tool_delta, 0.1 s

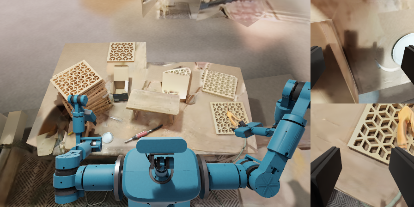R 540 1113 505, -22 85 48, 91 0 41, 46. L -496 1191 591, 8 100 -4, 97 -8 -22, 72. Camera 1314, -1 84 54, 100 1 0

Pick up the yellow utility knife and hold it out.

R500500500500500500501 L486472502495502509500
